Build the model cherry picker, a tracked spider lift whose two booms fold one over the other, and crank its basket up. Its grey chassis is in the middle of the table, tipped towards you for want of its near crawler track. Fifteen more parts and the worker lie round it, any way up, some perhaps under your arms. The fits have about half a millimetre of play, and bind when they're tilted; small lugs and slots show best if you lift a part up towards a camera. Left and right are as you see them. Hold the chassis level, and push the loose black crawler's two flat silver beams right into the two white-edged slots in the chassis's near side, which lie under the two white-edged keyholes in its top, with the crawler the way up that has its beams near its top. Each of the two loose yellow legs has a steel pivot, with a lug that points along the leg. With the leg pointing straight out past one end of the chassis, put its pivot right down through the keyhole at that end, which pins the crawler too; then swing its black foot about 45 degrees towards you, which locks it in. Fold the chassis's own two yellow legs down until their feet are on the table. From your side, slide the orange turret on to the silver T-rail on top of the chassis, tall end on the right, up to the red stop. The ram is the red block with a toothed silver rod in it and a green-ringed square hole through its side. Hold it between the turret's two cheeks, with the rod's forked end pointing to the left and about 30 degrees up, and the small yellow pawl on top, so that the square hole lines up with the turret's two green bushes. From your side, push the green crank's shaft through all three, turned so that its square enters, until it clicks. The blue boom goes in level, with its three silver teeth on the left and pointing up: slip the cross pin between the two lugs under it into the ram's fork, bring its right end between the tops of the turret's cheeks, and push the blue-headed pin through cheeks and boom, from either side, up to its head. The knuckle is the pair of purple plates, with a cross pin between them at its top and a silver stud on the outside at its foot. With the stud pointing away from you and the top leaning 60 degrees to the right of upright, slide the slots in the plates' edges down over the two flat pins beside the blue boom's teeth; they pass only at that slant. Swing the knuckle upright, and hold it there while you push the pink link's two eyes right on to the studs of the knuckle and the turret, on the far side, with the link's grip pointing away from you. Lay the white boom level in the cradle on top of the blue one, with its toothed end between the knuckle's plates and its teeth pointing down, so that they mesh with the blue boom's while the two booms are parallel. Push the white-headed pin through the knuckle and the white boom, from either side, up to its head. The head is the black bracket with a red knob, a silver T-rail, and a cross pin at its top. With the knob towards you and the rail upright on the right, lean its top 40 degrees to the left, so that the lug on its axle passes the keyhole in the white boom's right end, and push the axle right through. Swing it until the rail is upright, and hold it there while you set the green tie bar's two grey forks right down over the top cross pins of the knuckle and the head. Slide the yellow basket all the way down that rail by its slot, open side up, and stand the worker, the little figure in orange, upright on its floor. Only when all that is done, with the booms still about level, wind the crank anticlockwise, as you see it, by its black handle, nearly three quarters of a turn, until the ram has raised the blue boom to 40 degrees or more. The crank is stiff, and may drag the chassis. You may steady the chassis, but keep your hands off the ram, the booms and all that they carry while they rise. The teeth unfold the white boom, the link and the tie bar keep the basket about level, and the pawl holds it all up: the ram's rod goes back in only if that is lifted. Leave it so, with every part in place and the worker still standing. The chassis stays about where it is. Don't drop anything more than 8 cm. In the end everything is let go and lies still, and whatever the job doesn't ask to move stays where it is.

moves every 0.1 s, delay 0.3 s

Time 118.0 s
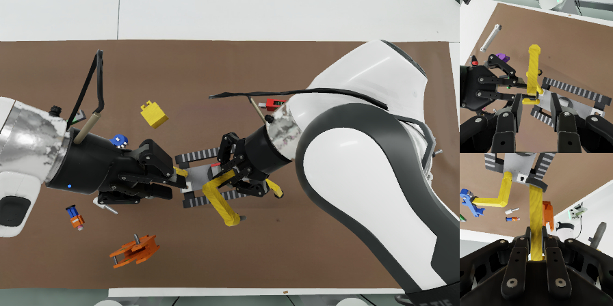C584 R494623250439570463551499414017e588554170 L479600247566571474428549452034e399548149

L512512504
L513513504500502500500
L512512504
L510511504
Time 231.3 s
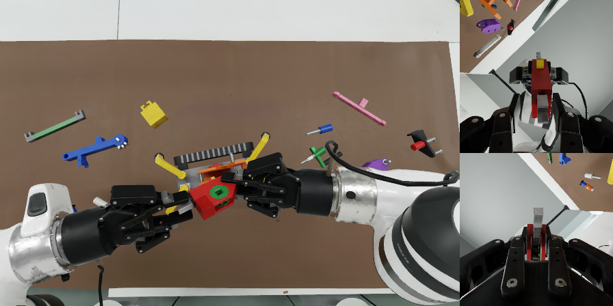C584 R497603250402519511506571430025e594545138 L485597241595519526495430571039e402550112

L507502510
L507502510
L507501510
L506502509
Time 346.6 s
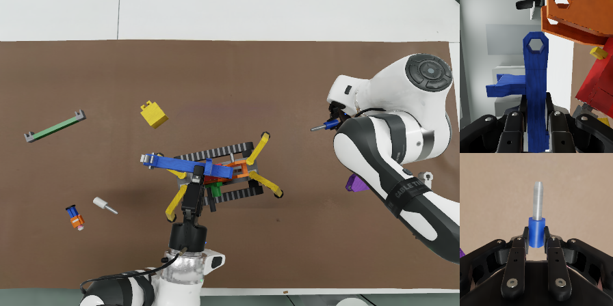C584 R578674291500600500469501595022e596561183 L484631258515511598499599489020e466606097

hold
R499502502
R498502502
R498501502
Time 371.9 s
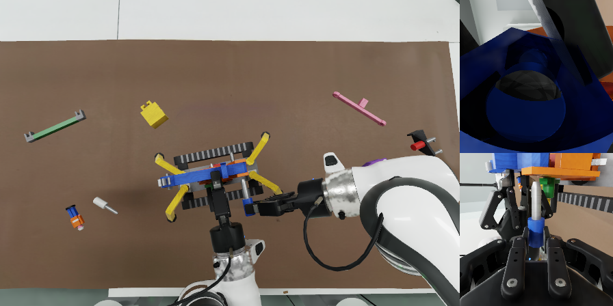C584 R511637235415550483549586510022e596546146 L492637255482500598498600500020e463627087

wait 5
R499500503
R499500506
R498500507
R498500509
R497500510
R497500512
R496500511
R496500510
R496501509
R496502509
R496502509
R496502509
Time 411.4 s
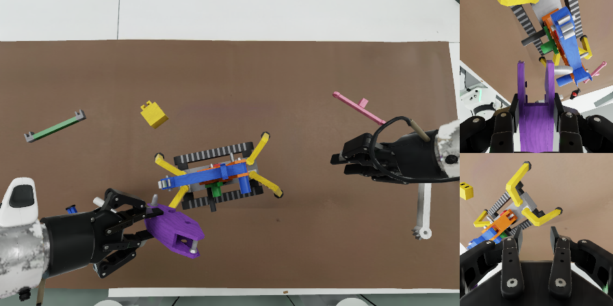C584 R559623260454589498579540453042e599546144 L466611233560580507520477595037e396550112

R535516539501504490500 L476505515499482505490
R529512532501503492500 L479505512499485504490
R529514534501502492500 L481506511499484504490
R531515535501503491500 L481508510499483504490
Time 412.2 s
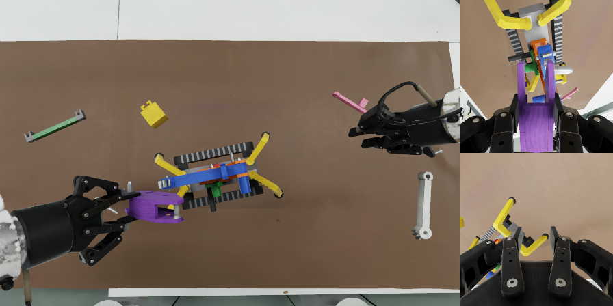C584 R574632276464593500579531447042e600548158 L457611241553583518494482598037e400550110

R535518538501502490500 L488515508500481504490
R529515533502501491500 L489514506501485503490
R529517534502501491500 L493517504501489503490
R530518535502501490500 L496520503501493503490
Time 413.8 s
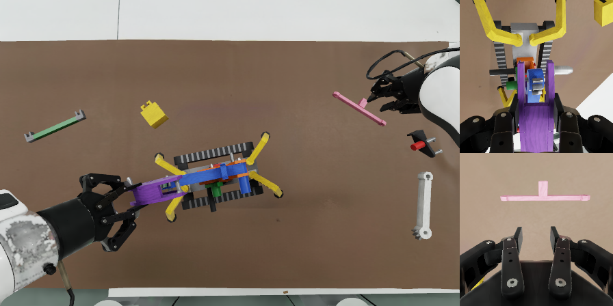C584 R603659304489599501581510442042e602564187 L456621244544585529472482594037e404551109

R510517517501498493500
R510515515501499493500
R509511514501499494500
R509509514502499494500
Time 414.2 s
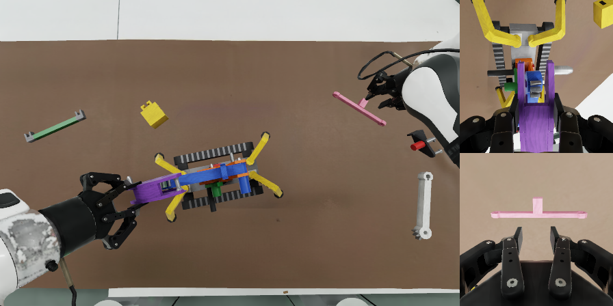C584 R606667307494600500582505443042e602569192 L455621245544585530471482594037e404551109

R508507513502498494500
R508506512502498494500
R507505512502498494500
R507505512502498494500
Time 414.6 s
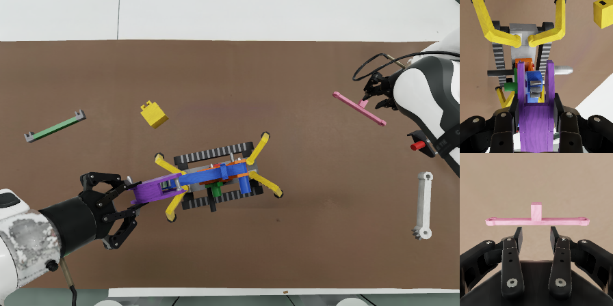C584 R607671308495600499582503443042e602571195 L455621245544585530471482594037e404551109

R507503512502498494500
R507501511502499495500
R506499511502499495500
R506497510502499495500
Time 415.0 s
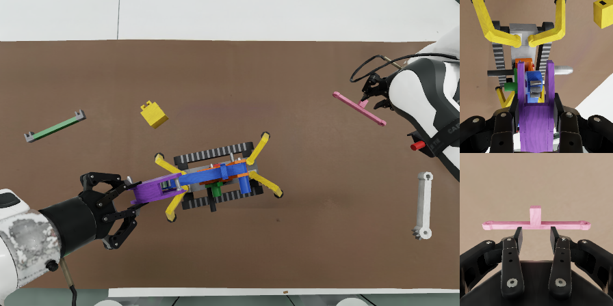C584 R607674309496600498582502443042e602572196 L455621245544585530471482594037e404551109

R506497510503499495500
R506497510502499495500
R504498508502499496500
R502499506
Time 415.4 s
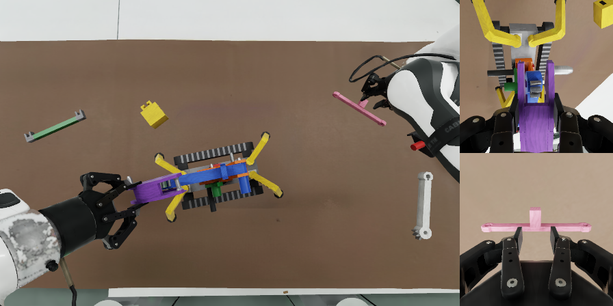C584 R608674309497600499582502443042e602573196 L456621245544585530471482594037e404551109

R501500503
hold
hold
hold
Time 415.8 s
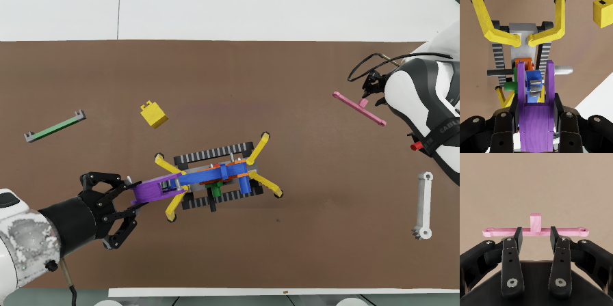C584 R608673311500600500583500444042e601574197 L456621245544585530471482594037e404551109

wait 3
R500509499
R500516499
R500521499
R500523498
R499520497
R499516496
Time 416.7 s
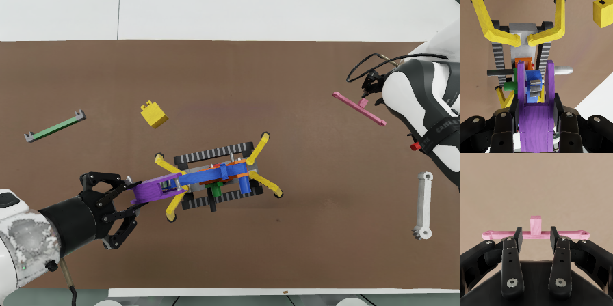C584 R609676312501600501583500444042e601575198 L456621245544585530471482594037e404551109

R499512496
R499510495
R498510495
R498511495
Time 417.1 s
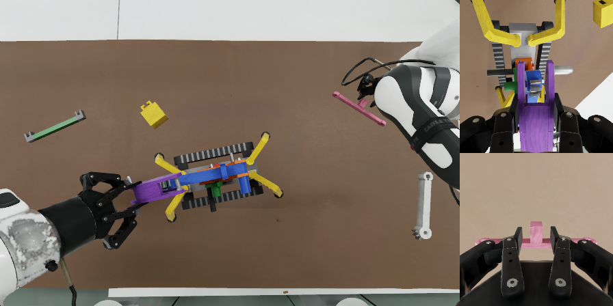C584 R609681313501600500583499444042e601577199 L456621245544585530471482594037e404551109

R498509495
R498506495
R498503495
R498502495
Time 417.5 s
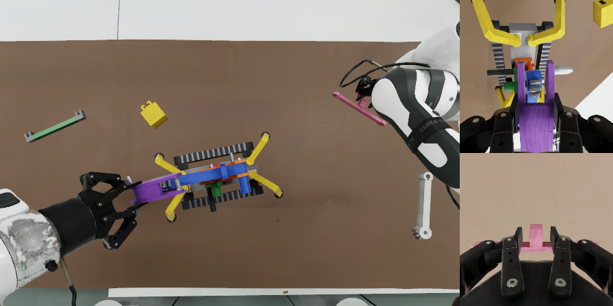C584 R609684313501600500583499444042e601578200 L456621245544585530471482594037e404551109

R498501495
R498500496
R498498496
R498497497
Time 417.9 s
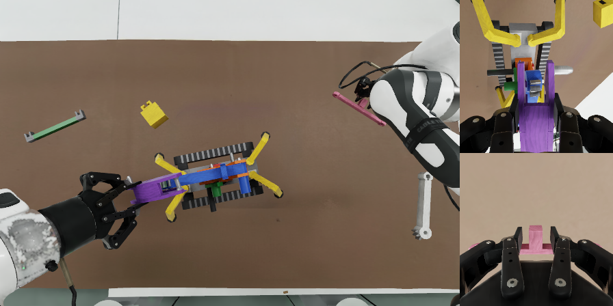C584 R609685312501600500583499444042e601578200 L456621245544585530471482594037e404551109

R498496498
R498496498
R499497498
R499498498
hold
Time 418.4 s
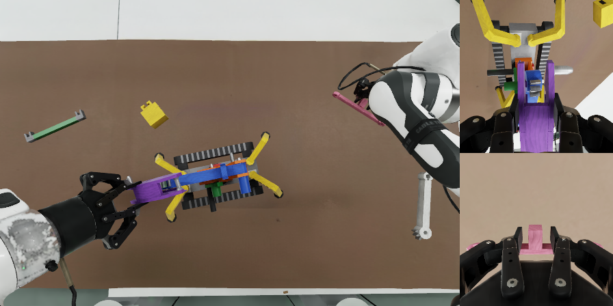C584 R609685312501600500583499444042e601578200 L456621245544585530471482594037e404551109

hold
hold
R500501500500500501460
R500500501500500501460
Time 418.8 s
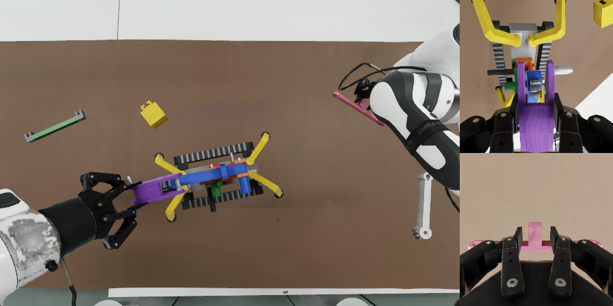C584 R609685311501600500583499444042e601577199 L456621245544585530471482594037e404551109

R500500501500500501460
R499500501500500501474
R499500501500500501482
R499500501500500501482
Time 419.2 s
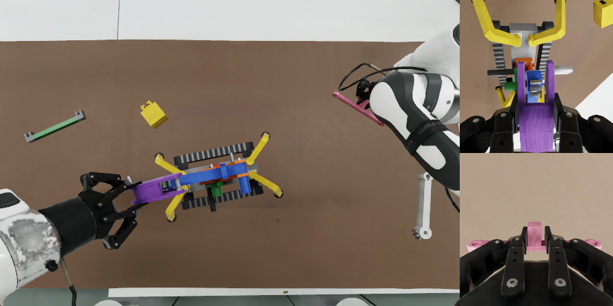C584 R609685311501600500583499444018e601577199 L456621245544585530471482594037e404551109

R499500501500500501482
hold
hold
hold
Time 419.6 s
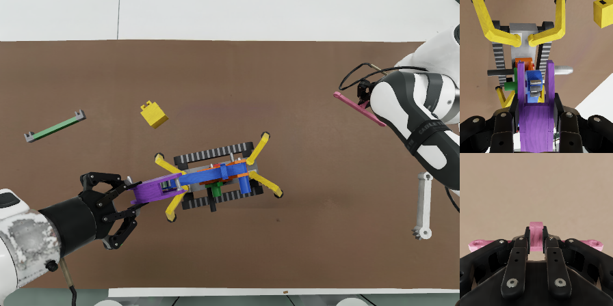C584 R609685311501600500583500444018e602577199 L456621245544585530471482594037e404551109

hold
R499498501
R499495501
R500487501
R501480500
R502469500
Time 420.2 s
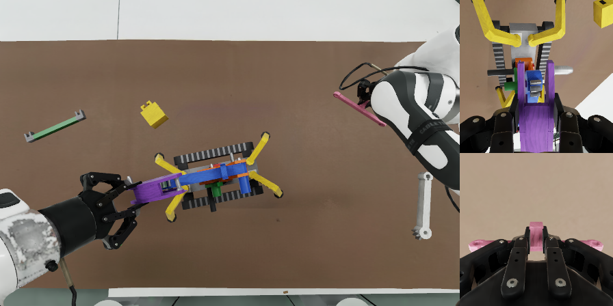C584 R608685311500600500583500444018e602577199 L456621245544585530471482594037e404551109

R502462499
R502469499
R503480499
R504492499
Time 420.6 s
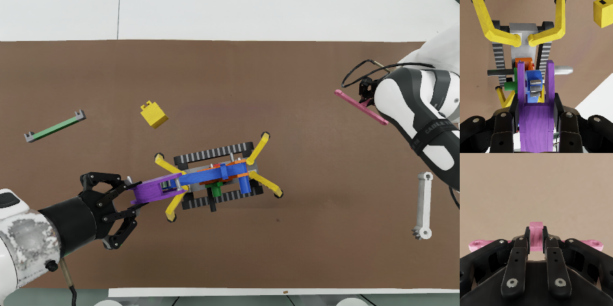C584 R608678312499600501583501444018e602575198 L456621245544585530471482594037e404551109

R504499500
R504501500
R504501501
R503500502
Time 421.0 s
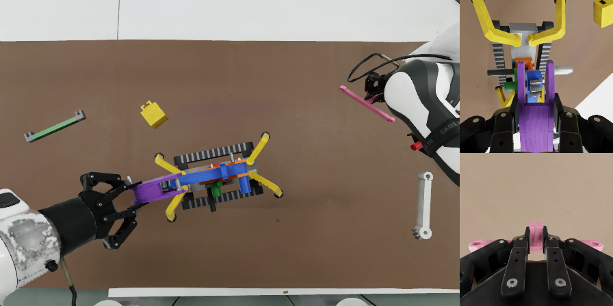C584 R608673311499600501583501444018e602573196 L456621245544585530471482594037e404551109

R503500502
R502500503
R502501503
R502502502
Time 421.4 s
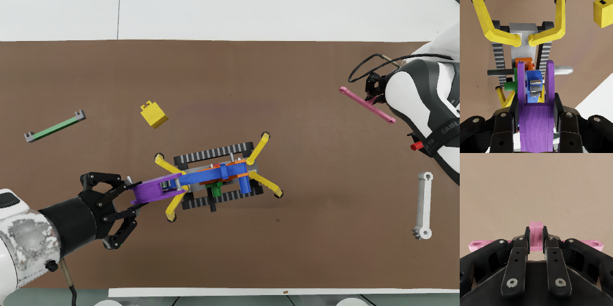C584 R608673311499600500583501444018e602573196 L456621245544585530471482594037e404551109

R502503502
R501503501
hold
hold
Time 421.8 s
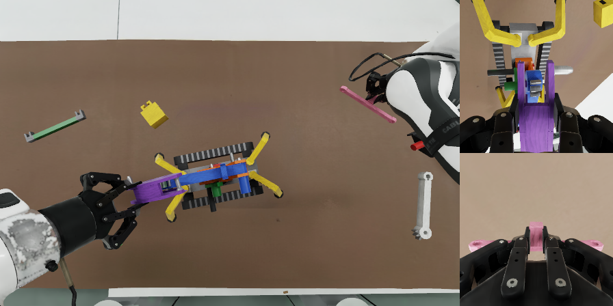C584 R608673311499600500583501444018e602573196 L456621245544585530471482594037e404551109

hold
hold
hold
hold
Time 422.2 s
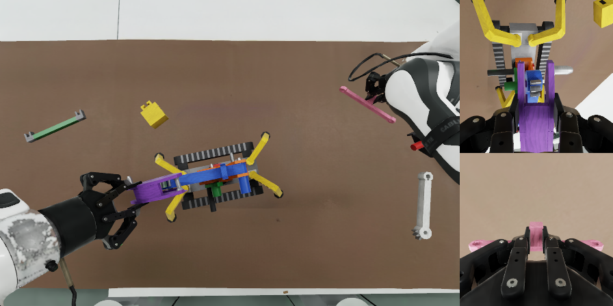C584 R608674311499600500583501444018e602574197 L456621245544585530471482594037e404551109

hold
hold
hold
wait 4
L501502501502500500490
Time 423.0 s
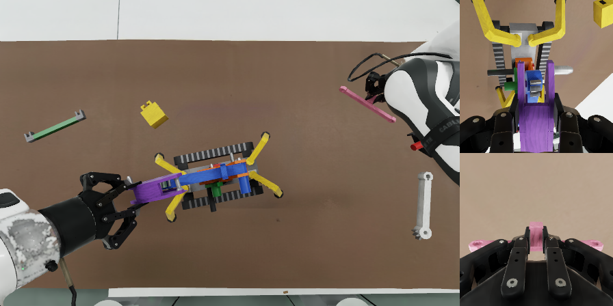C584 R609674311500600500583500444018e602574197 L456621245544585530471482594037e404551109

L502505501503499500490
L503506501503499500490
L503508501504499500490
L504509502504499500490
L504510502503499500490
L504510502503499500490
L504510502
L504509502
L504508502
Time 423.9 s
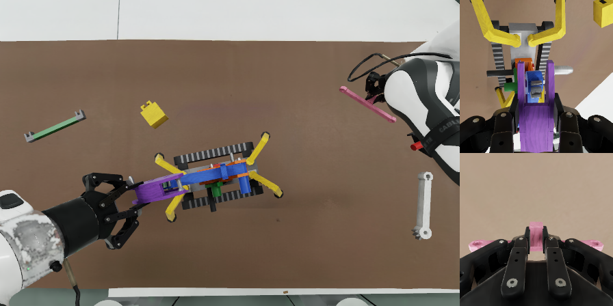C584 R609674311500600500583500444018e602574197 L456622245544585530471481594037e404551109

L503506502
L502505502
L502505502
L502505502
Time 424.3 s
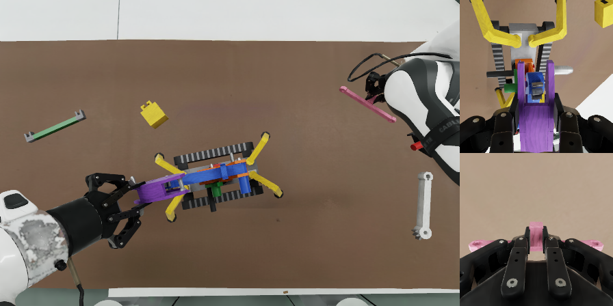C584 R609674311500600500583500444018e602574197 L457623245543585530471481594037e404551109

L502505501
L501504501
hold
hold
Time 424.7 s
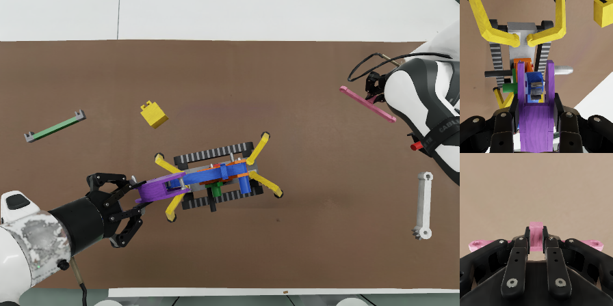C584 R609674312500600500583500444018e602574197 L457624245543584532470480593037e404551109

hold
L500499499
L501500497
L501500496
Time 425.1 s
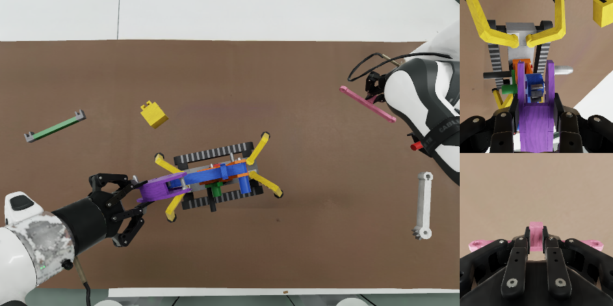C584 R609674312500600500583500444018e602574197 L457625245543584533470479593037e404551109

L502501494
L502501494
L501502495
L501502496
L501502497
L500501499
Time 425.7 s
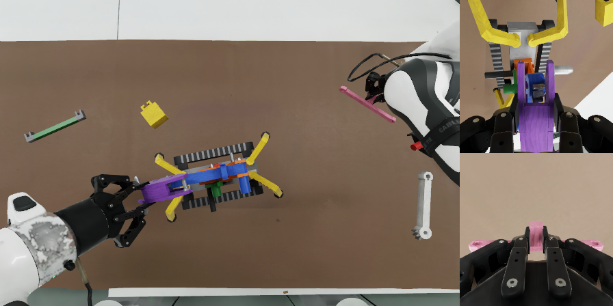C584 R609674311500600500583500444018e602574197 L458625245544584532471479593037e404551109

L499501502
L499501505
L498501508
L498501510
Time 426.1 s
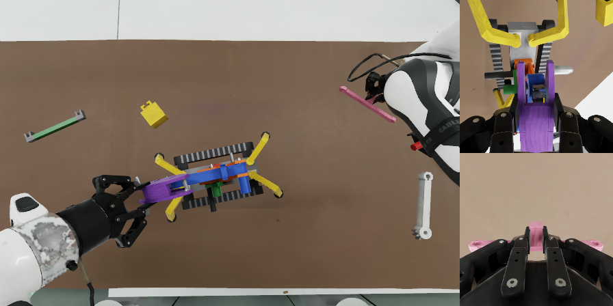C584 R609674311500600500583500444018e602574197 L458626245544584533471479593037e404551109

L498501512
L498500513498501499490
L498499513496502499490
L499499513493504499490
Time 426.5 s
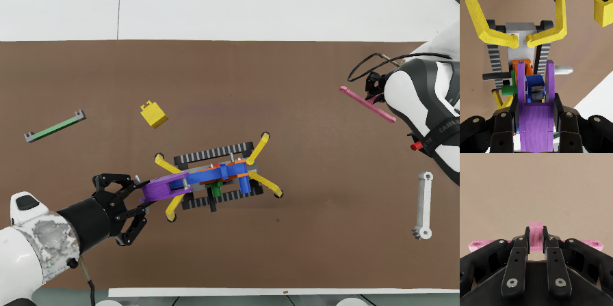C584 R609674311500600500583500444018e602574197 L458627246543584533470478593037e404551110

L499500512490506498490
L500501511488507498490
L500502511487507498490
L500502509487507499490
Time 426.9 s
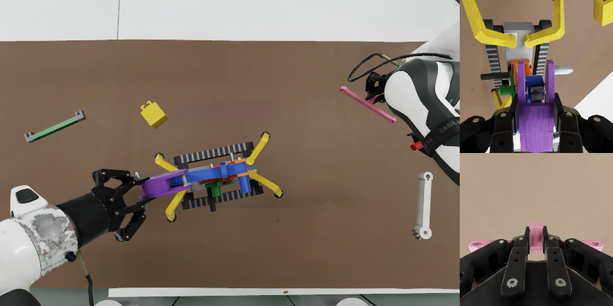C584 R609674311500600500583500444018e602574197 L458626247545584530472481594037e404550114

L501502508488506500490
L501502504491505501490
L501502500494503501490
L501502496496502502490
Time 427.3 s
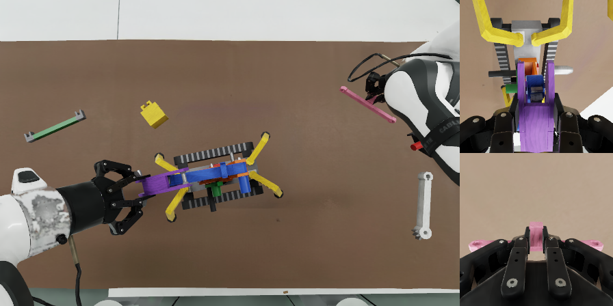C584 R609674311500600500583500444018e602574197 L458627248549585519478492597037e403548120

L501502493497501502490
L501501493497501502490
L501501494497501502490
L501501494497501502490
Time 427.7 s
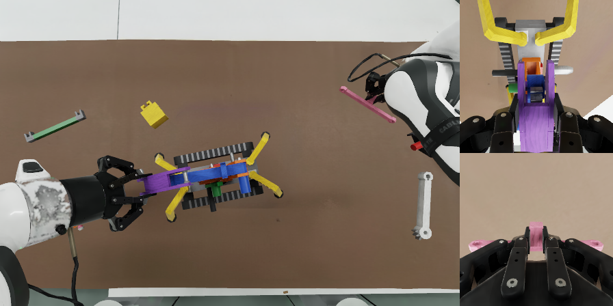C584 R609674311500600500583500444018e602574197 L459627248550585515479495598037e403548123

L501501494497501502490
L500501494497501502490
L500501494497501502490
L499500496497501502490
L497499498
L497498500
L497499501
L498499501
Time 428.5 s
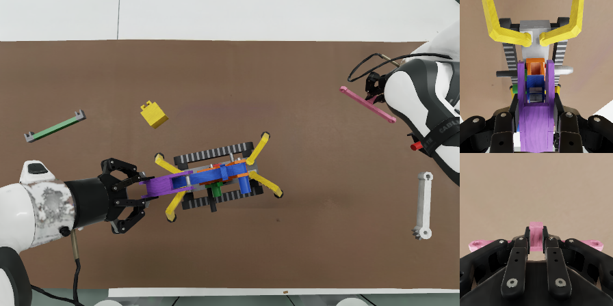C584 R609674311500600500583500444018e602574197 L459628247549586513481496598037e403548123

L498500502
L498500502
L498500502
hold
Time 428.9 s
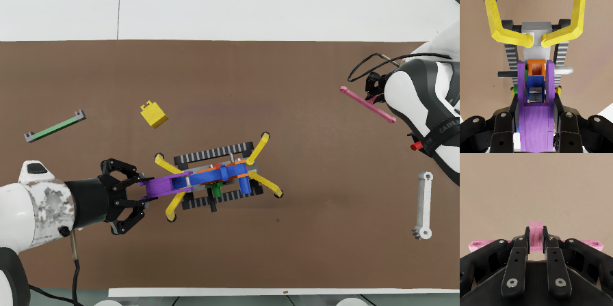C584 R609674311500600500583500444018e602574197 L459627247549587512481497598037e403548123

hold
hold
hold
hold
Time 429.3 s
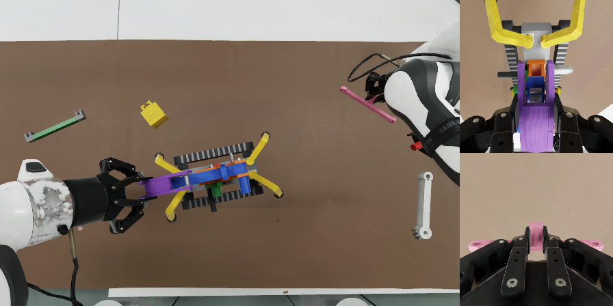C584 R609674311500600500583500444018e602574197 L459628247549587512481497598037e403547124

L501501500502499500490
L502503500
L502504501503500498490
L503506501503501496490
L504507502501502497490
L505508502499503497490
L506507502499502500490
L508506502499502502490
L509508500500500502490
L509508500501497503490
L507509500502496500490
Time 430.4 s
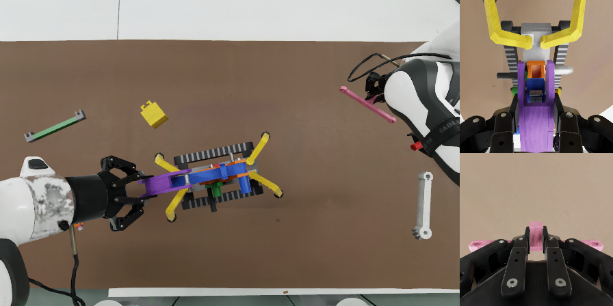C584 R609674311500600500583500444018e602574197 L459629248549587510482499598037e403547125

L505509501504495498490
L504510501503497496490
L505510500502498494490
L506509500501501496490
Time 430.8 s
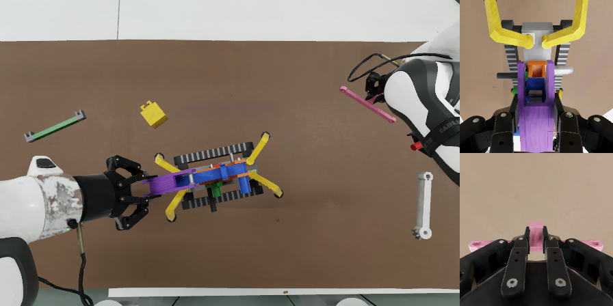C584 R609674311500600500583500444018e602574197 L460630248548587511481498598037e404547126

L506510501500503497490
L506510501501503499490
L507509501502502500490
L506507501
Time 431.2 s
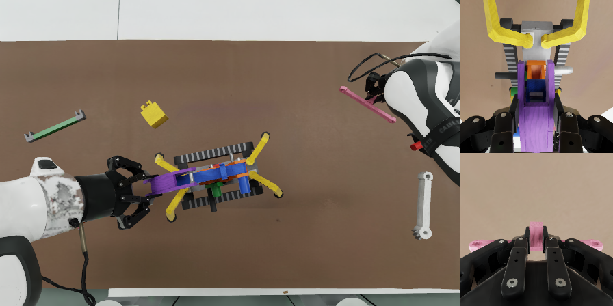C584 R609674311500600500583500444018e602574197 L460631248549586511479500598037e403547127

L506507500
L505507500
L505507501
L505506501
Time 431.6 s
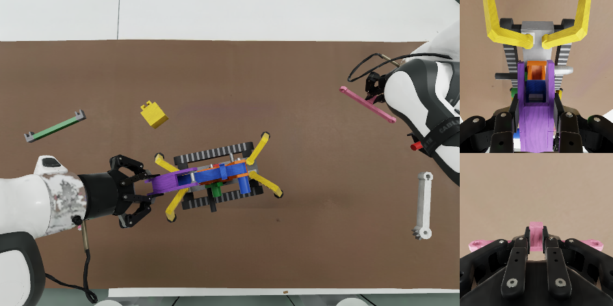C584 R609674311500600500583500444018e602574197 L461632248550586510480500598037e403547128

L505506501
L504506500
L502504499
L502503498
L502503498
L500503498502500493490
